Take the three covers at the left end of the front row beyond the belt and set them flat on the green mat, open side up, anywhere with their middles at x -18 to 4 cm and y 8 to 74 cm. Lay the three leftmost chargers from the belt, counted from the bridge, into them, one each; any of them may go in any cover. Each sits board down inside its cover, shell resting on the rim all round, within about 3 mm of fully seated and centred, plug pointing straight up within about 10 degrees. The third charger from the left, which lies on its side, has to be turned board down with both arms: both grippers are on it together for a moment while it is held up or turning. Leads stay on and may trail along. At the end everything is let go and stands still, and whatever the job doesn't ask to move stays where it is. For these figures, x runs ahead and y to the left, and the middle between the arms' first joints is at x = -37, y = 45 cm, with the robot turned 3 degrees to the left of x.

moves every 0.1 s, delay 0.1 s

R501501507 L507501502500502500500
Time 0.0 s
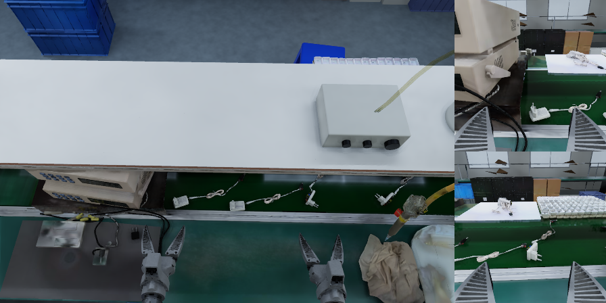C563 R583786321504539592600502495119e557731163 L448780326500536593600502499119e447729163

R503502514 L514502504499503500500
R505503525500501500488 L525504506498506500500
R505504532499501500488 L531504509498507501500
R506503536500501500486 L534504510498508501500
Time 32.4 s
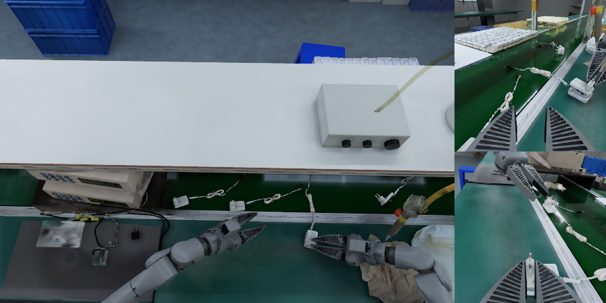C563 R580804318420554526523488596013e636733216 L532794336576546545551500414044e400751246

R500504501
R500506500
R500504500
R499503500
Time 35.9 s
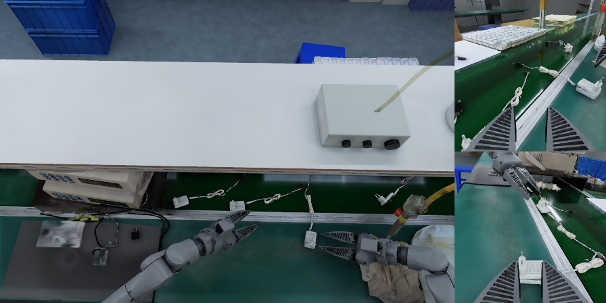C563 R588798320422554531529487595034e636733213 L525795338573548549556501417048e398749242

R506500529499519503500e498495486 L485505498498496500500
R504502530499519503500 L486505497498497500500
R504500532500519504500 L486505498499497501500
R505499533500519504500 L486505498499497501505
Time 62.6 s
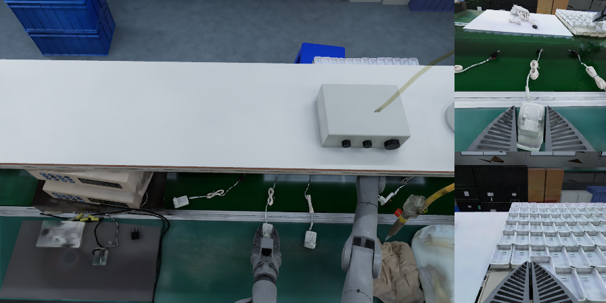C563 R630800449502546589600500498001e590749296 L539807331513559580599492490042e466776213

L501505499
L501505498
L501506498
L501506498
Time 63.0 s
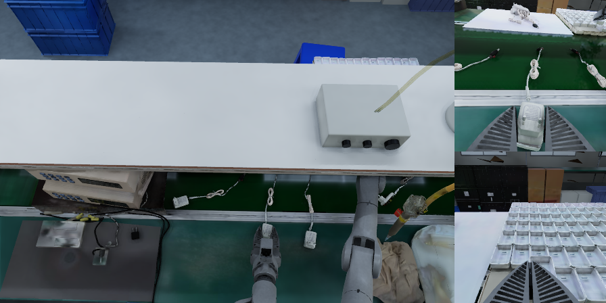C563 R630800449502546589600500498001e590749296 L539808331513559580599492490042e465776213

L501506499
L501504499
L502502498
L502501498
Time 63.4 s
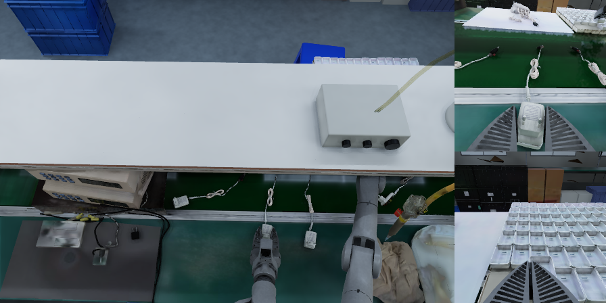C563 R630800449502546589600500498001e590749296 L539810331513559580599492490042e465776213

L502501499
L502501499
L502501498
hold
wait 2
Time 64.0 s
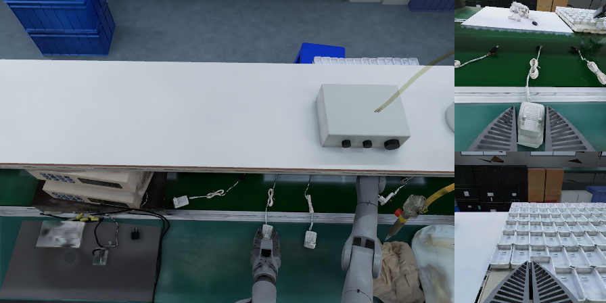C563 R630800449502546589600500498001e590750296 L540810331513559580599492490042e465776213

hold
R495499495 L500500500500500500521
R490498490 L500500500500500500521
R481498481 L500498500500500500520e504498496
R476498475 L500497500e504498496
R473501471 L499488502502502502500
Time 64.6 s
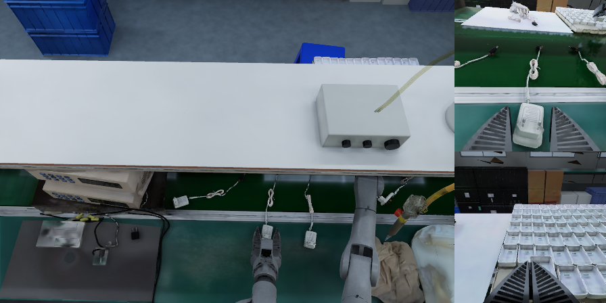C563 R625797444502545589600500497001e590756290 L540810331514559580599491490060e465776213

R472503471 L498478505505504504500
R471504471499498500500 L495475506507505506500
R472504472 L492477506507505506500e495500498
R473503472500498500500 L487480505505505504500e491499494
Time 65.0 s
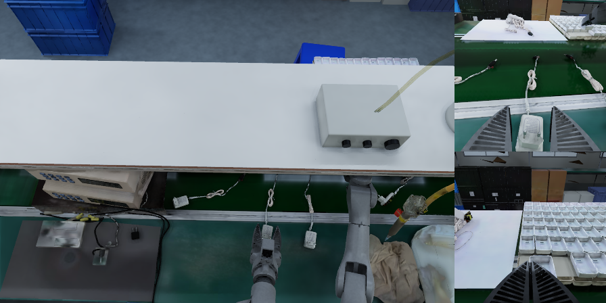C563 R615797434501545589600500499001e587766278 L539802332515554583599497484061e463776214

R472503472 L485485501502505501500
R473504471499498500500 L478488502502504500500
R473504471 L477489502502504500500
R474504472500498501500 L477490500502505500500
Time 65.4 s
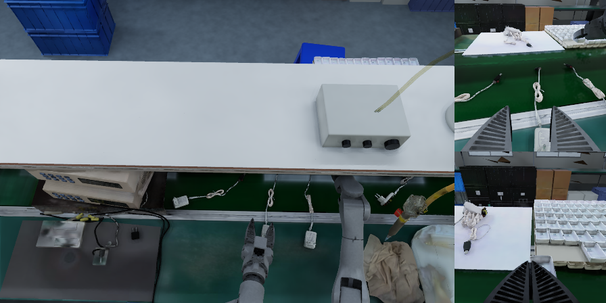C563 R604796423499546589600500501001e584772268 L533795334519550584598499478061e456776213

R472504472 L476490500502505500500
R473504472499498500500 L476492498502504500500
R472503472 L476493497502504500500
R471503472 L477493496502504500500
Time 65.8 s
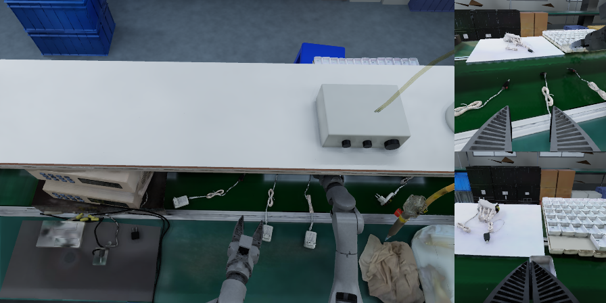C563 R594797413498545589600500503001e581776258 L523791335525547585596499472061e444774211

R471503472500498501500 L477493496502504500500
R472503472 L477494495502502500500
R473504471500498500500 L476495494
R473503472 L477497492500500499500
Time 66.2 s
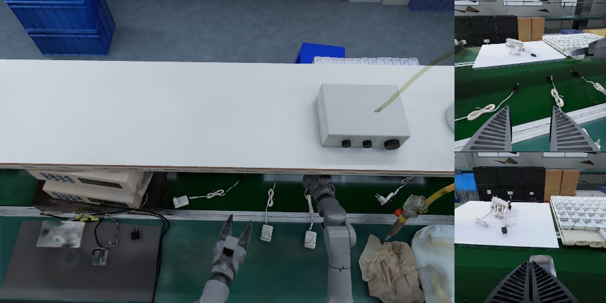C563 R583797402495545589600501505001e577779248 L513788335527544585595500469061e432769207

R475503472499499499500 L477497492500499499500e486480475
R474503472499498500500 L477498491e487478474
R475503472 L475498491501499500500
R475503472 L477498490
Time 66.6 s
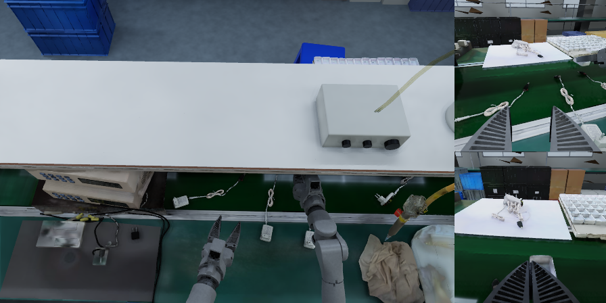C563 R573797392493545589600501507001e573780238 L503786333527543586596500471061e426761198

R474502472500499500500 L478500489
R475502472500498500500 L477499490500499500500
R476501472 L477499490
R476499473500499499500 L477499490
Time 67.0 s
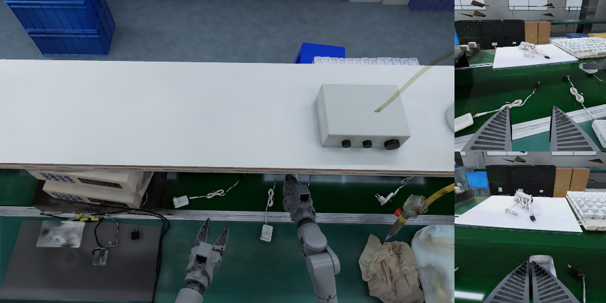C563 R562798381491546588600501509001e569780227 L493785330525542587596501472061e420751190

R475499474500499500500 L477499490500499499500
R476500474500498500500 L477499489
R476500473 L477501489500499499500
R476499473 L476502490
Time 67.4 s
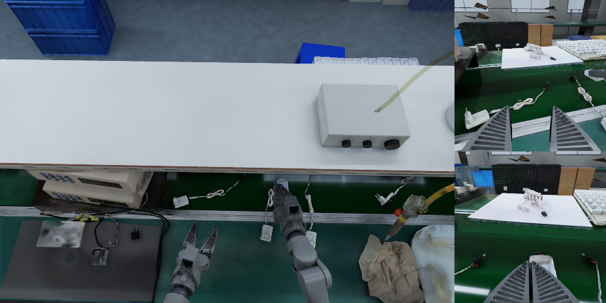C563 R552798370489546588599501512001e567778216 L483783328525540588596500473061e417739181

R476499474501499500500 L476502490
R476499474 L475501490500499500500
R476499474500498500500 L475501490
R476499474 L475501490500499500500
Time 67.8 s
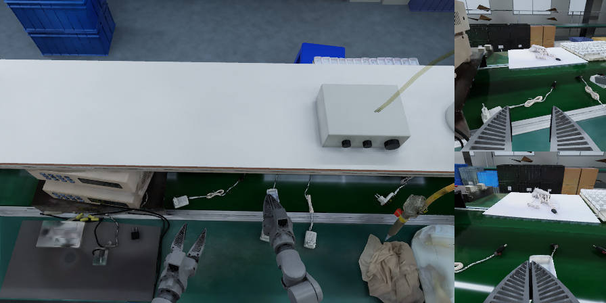C563 R541798360488546588599501513001e566774205 L473782325524539589596500474061e417727175

R477499474 L475500491500498500500
R476499474501499499500 L475501491
R477499474 L475501491500499500500
R477501474501498500500 L474500491
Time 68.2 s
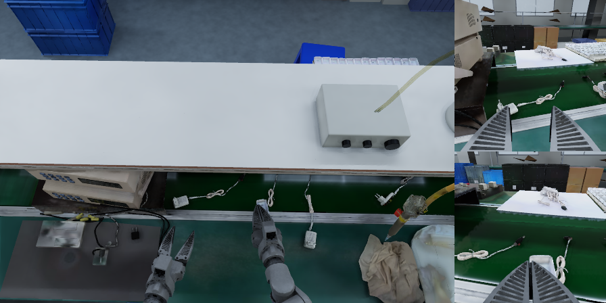C563 R531798349487546588599500515001e566770196 L463782323523538589597500475061e419718170

R477502475 L474500491500499499500e501479494
R478506476 L474500491501498499500e501481495
R478509477500499500500 L475500491
R479514478 L485501494
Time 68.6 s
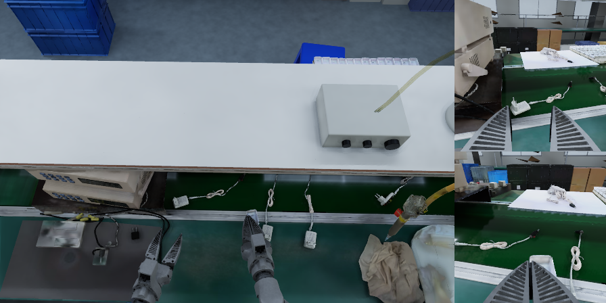C563 R521800340485546587599501517001e567765188 L453781320522537590597500477061e420711168

R482516481 L495502497
R489512488
R492510491
R492510492
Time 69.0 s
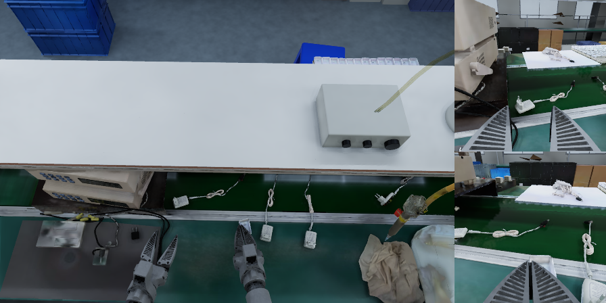C563 R515805333484546587599501517001e568762184 L450781319521537590597500477061e420709167

R491511492
R493508494
R495505496
R497504498
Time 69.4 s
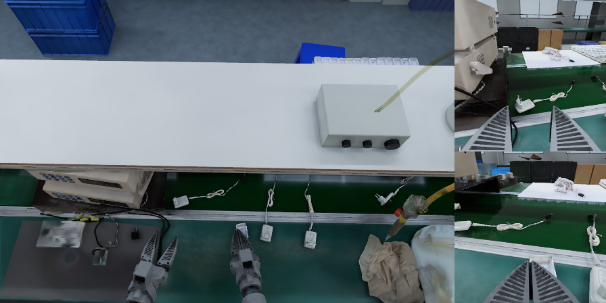C563 R512810330484547587599501517001e569761183 L450781319521537590597500477061e420709167

R498504499 Le495497503
R498503500 Le494496503
R498503500
R499503500
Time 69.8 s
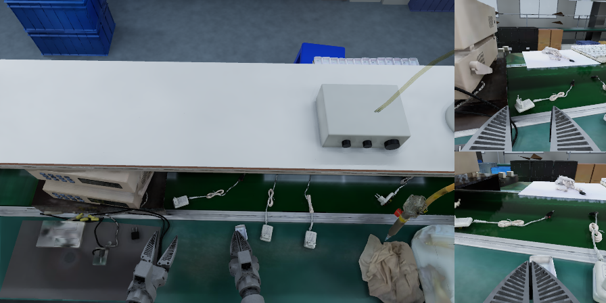C563 R512812330484547587598501517001e569761182 L450781319521537590597500477061e419708168

R499503501
R499502501
hold
hold
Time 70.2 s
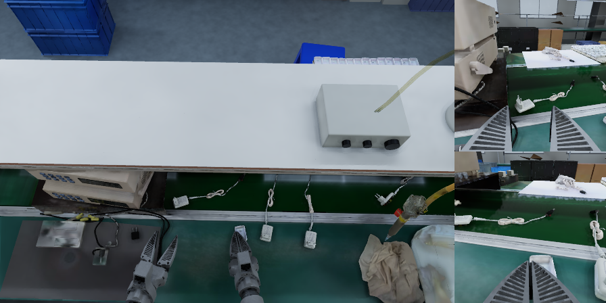C563 R511814329484546587598500517001e569761182 L450781319521537590597500477061e419708168

hold
hold
R500499501501500500519 L497500500500501500500
R500499501500500500519 L495500500500502500500
R500499501500500500515 L492500499500504500500
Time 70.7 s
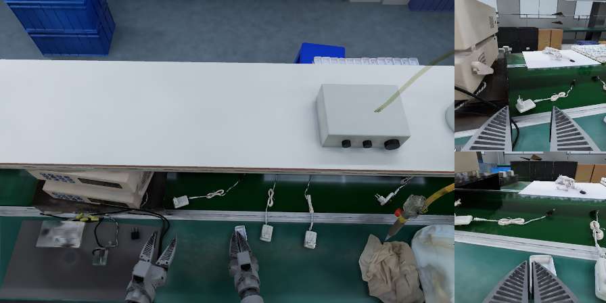C563 R511814329484546587599500517011e569761182 L449781319522537590597500477061e418707168

L490499499500505500500
R499494502500498500500 L489500499500506500500
R498487504500497500500 L489500500500506500500
R491481507499495500500 L488500500500505500500
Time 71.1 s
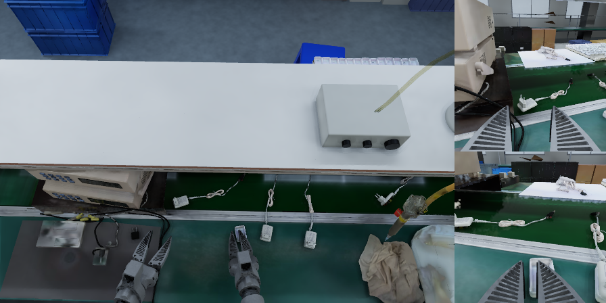C563 R511812330483546587598500518019e569761183 L444781319528537588595500470061e416705169

R482479509499494499500 L489500500500505500500
R473481510498495499500 L489500500500506500500
R470484511498496499500 L489499500500506500500
R468485511498496499500 L489499500501506500500
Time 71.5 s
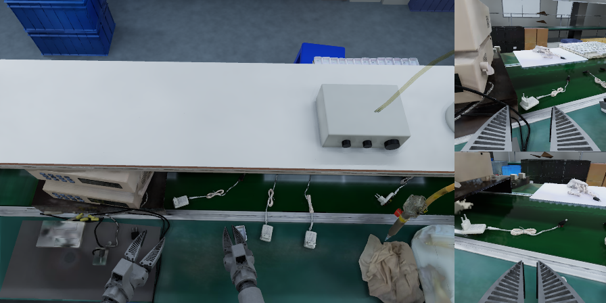C563 R503805333478549585597500525019e565765188 L439781319534538586593500463061e413705172

R467485511498496499500 L488500500501506500500
R467486511498497499500 L488500501500505500500
R467487511498497499500 L488499501500505500500
R467489511498496499500 L494499500500504500500
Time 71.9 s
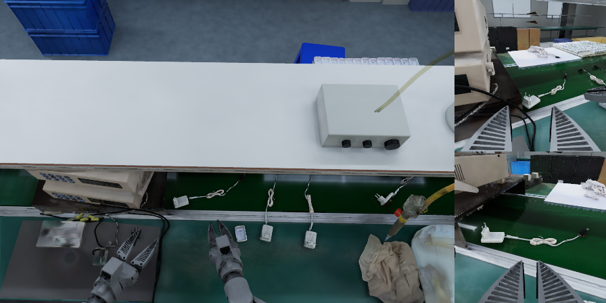C563 R489800336473552581595500531019e555769198 L434781319541538583590500456061e410705174

R468490512498496499500
R467492511498496499500
R465494511498496499500
R467498510498495499510
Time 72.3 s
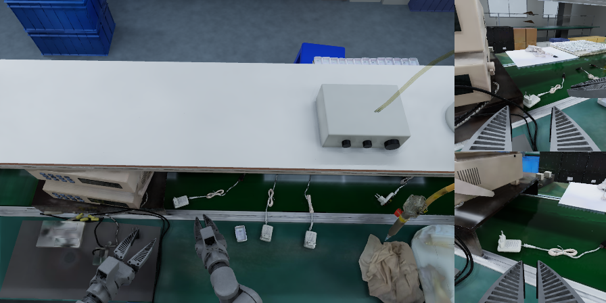C563 R477798341470555578593500536019e545770208 L433781319542538582589500454061e408705175

R472500509499496500510
R477502506499496500506
R486500503
R489500503499498500507
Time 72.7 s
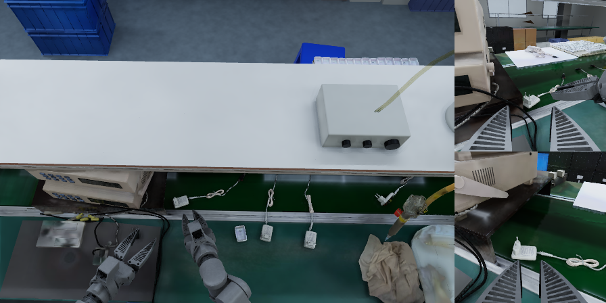C563 R467798344467556576591500541028e539770215 L433780319543537582589500454061e408705175

R488503503499498500507
R488503503
R490502502
R492500502500499501500
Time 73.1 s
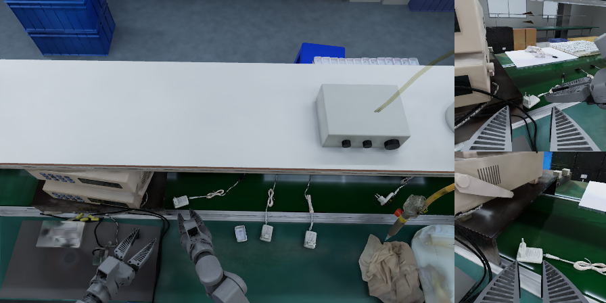C563 R463799345465557574591500542034e537769218 L433780319543537582589500454061e408705175

R493500502e500502509
R493500502500499500500
R496500504
R495500502500499500500
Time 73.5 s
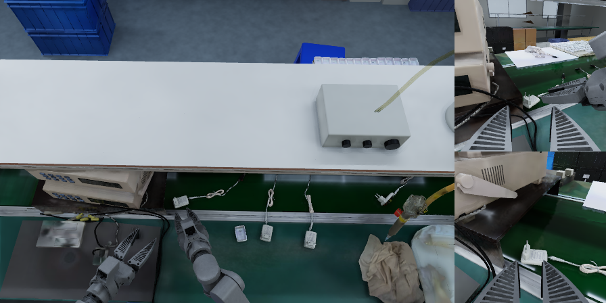C563 R460800346464557574590500543034e537770220 L433780319543537582589500454061e408705175

R495500501
R497500500
R498500500
hold
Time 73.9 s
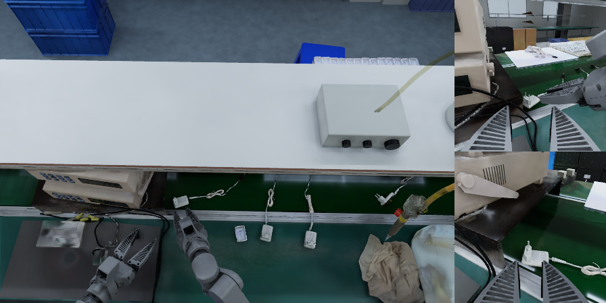C563 R459800346464557574590500544034e536770221 L433780319543537582589500454061e408705175

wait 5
R497502504
R495504507499501500500
R492508513500503500500
R489510517500504499500
R489511517500504499496
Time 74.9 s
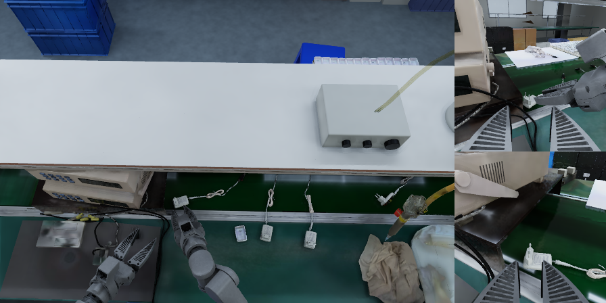C563 R457803350465558574591500542034e534769223 L433780319543537582589500454061e408705175

R490509518501504499500e493498518
R493509516e500502519
R496508516
R498509513
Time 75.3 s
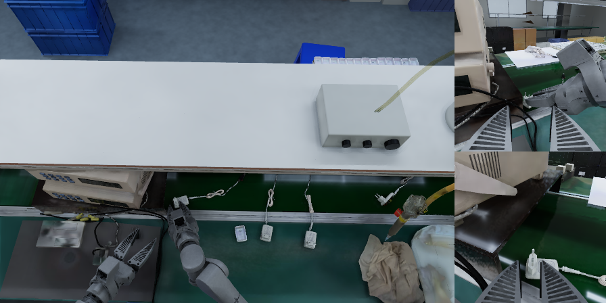C563 R453807356469558575592500539030e531768229 L433780319543537582589500454061e408705175

R497509511
R496506507e505504515
R497504505e507505515
R502501505501500499471
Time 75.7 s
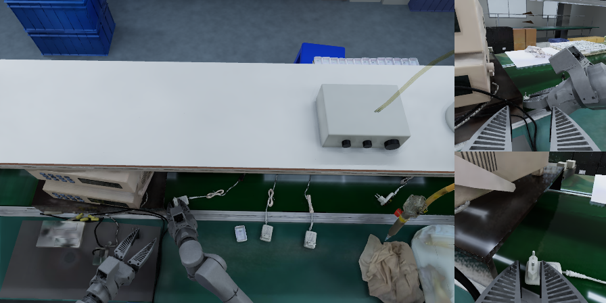C563 R451811359469558575592500538030e532768233 L433780319543537582589500454061e408705175

R501499502500500499471
R501500500500500500488
R501501500500500500488e507505508
R501501500500500499488e509505509
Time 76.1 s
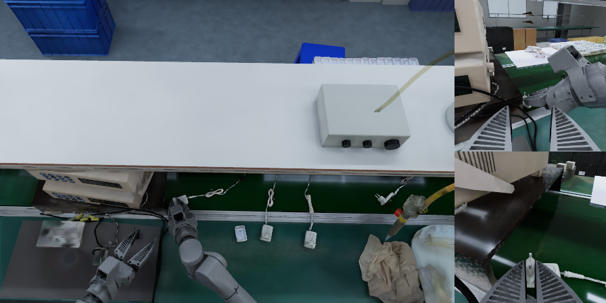C563 R451811360469558575592500538013e533769235 L433780319543537582589500454061e408705175

R502500501
R502498499
R503495500
R504490501
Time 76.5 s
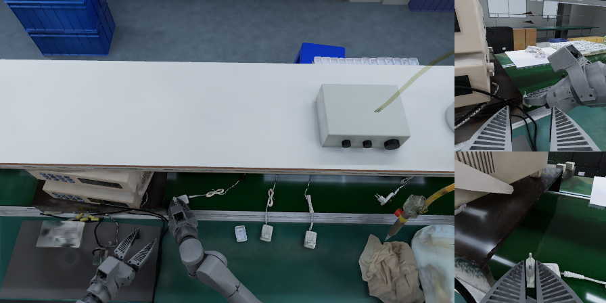C563 R452810361469558576592499538013e534770237 L433780319543537582589500454061e408705175

R505486502e505503509
R506483503e505503511
R506483504
R504490502
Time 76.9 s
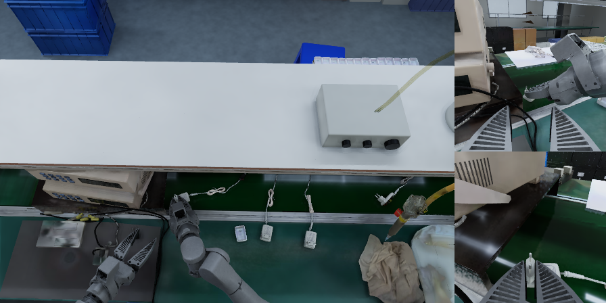C563 R454804361469558575592499538013e535770239 L433780319543537582589500454061e408705175

R501496500
hold
hold
hold
R505500496500496501490
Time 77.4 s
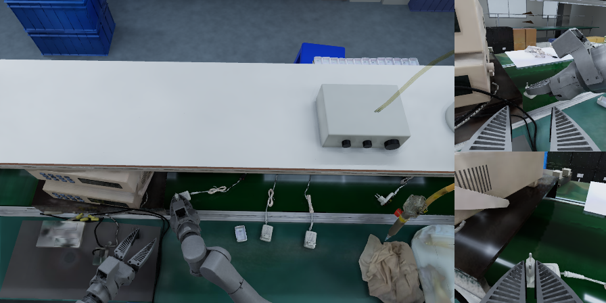C563 R454803362469558576592499538013e536771240 L433780319543537582589500454061e408705175

R511499494500492500490
R522500490500487500490
R527499487500483500490
R532500487500481499490
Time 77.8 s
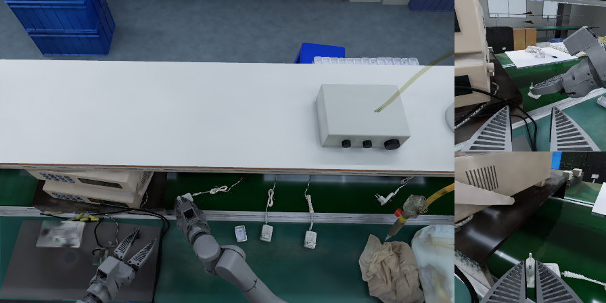C563 R458802358458558570586501551013e546775243 L433780319543537582589500454061e408705175

R532499486501481499490e569511530
R533499487501481499490e574504532
R535499490502482498490
R533497490502482499490
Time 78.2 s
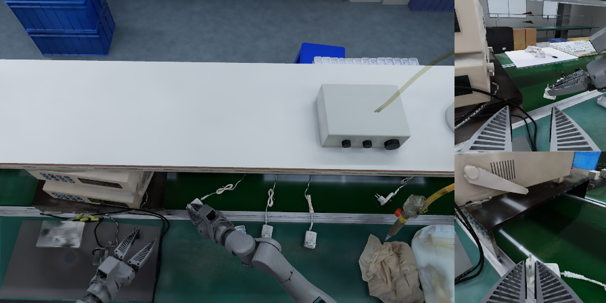C563 R469801350440558555569502573013e572778252 L433780319543537582589500454061e408705175

R532497488501481500490
R533497490501482500490e573471524
R534497491501482499490
R534497491501482499490
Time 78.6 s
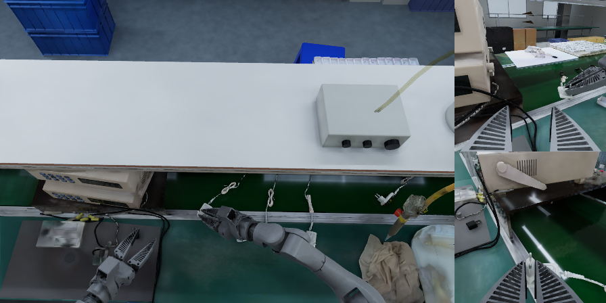C563 R480800344427557537547503588013e599771260 L433780319543537582589500454061e408705175

R534498490501482500490
R534499491501482500490
R533499491501482499490
R532497492501482500490
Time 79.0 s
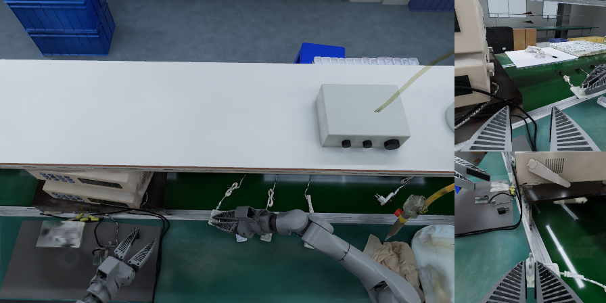C563 R491799336419557515521503598013e617758263 L433780319543537582589500454061e408705175

R531495492501482500490
R531496492501482500490
R530496491501482501490
R528498492501485501490e501494507
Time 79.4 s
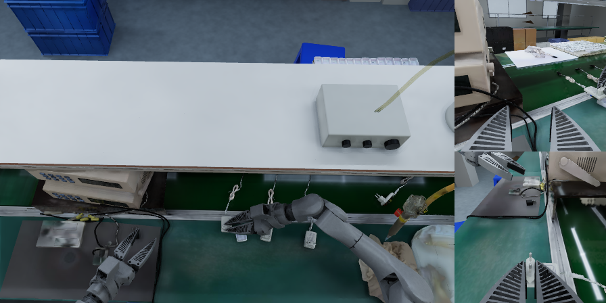C563 R503799330418557492493504600013e622752266 L433780319543537582589500454061e408705175

R523500495501489501490
R517500496501492501490
R512502496501496501490
R509504497
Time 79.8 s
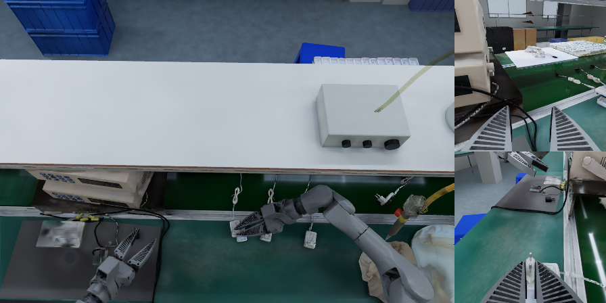C563 R511799326420556480478503598013e622750268 L433780319543537582589500454061e408705175

R508505497e510489497
R507504498e510488499
R507499504
R505499502
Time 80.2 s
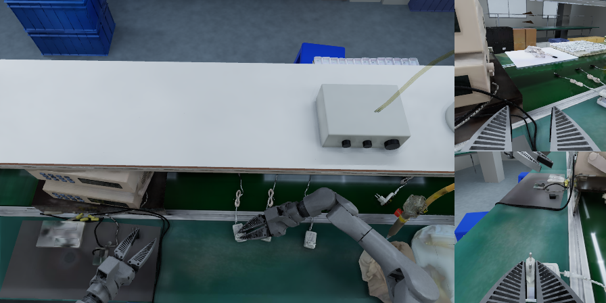C563 R514802324420556479477503597013e625748267 L433780319543537582589500454061e408705175

R503500500
R503501499
R503501499e506492500
R502500499e506491501
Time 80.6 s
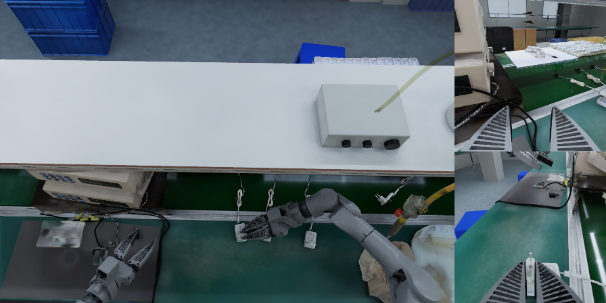C563 R516803323420556479477503597013e626747266 L433780319543537582589500454061e408705175

R502496505
R500496504
R499497502
R498496502
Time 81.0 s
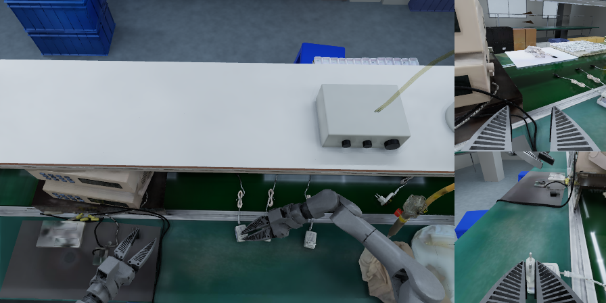C563 R517803323420557480477503597013e627745266 L433780319543537582589500454061e408705175

R498496502
R499498502
hold
hold
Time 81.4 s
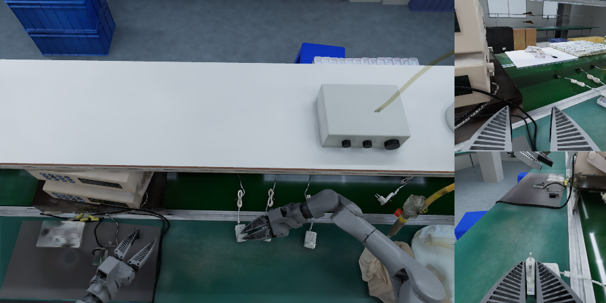C563 R517803324420556480478503597013e627745266 L433780319543537582589500454061e408705175

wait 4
R499501500501499499490
R498501500
R499503501
R500506500
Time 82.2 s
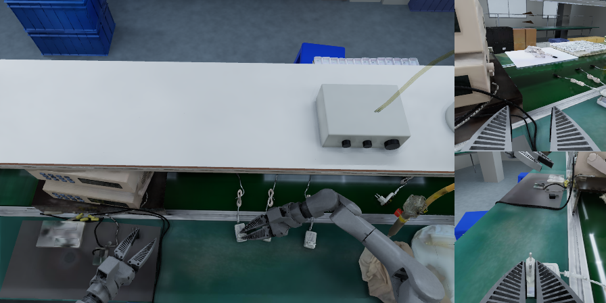C563 R516802324420556480477502597013e627745267 L433780319543537582589500454061e408705175

R501507500500500498490e501495504
R501507500e502494504
R502502504
R501503503
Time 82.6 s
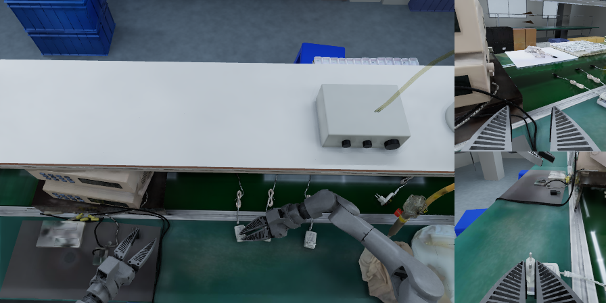C563 R516805324421557480477503597013e627744268 L433780319543537582589500454061e408705175

R501505501
R500506500
R501507499
R501506499
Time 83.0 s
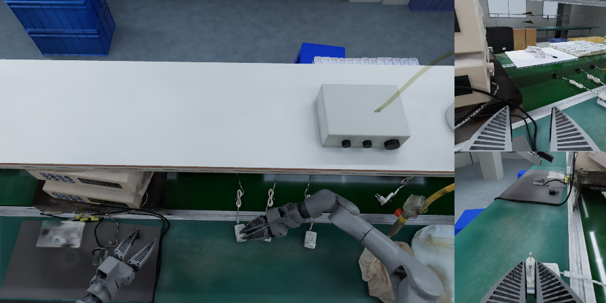C563 R516806324420557480477502597013e627744268 L433780319543537582589500454061e408705175

R501507499
R500507499e501497502
R500506498e502496502
R501499503
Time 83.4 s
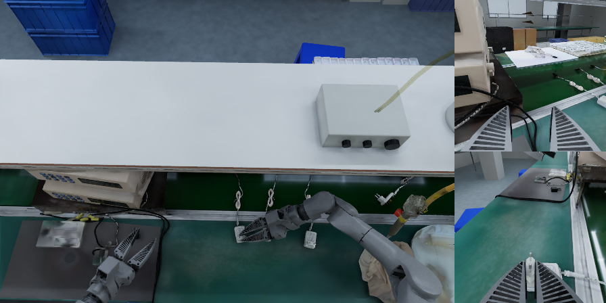C563 R516808323421557480477503597013e627745268 L433780319543537582589500454061e408705175

R502499502
hold
hold
hold
